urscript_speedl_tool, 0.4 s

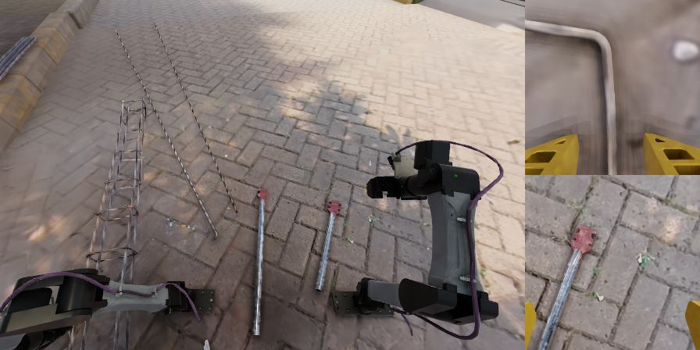R 404 549 383, 3 86 50, 100 -2 -2, 93. L -647 836 50, -23 92 31, 76 -2 65, 37. Camera 853, 0 78 63, 100 0 0

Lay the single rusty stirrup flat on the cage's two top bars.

speedl(in_tool([0.000, 0.000, 0.000, 0.00, 0.00, 0.00]), a=5) # right
rq_move(0) # right
speedl(in_tool([0.000, -0.002, -0.001, 0.00, 0.00, 0.00]), a=5) # left
rq_move(153) # left
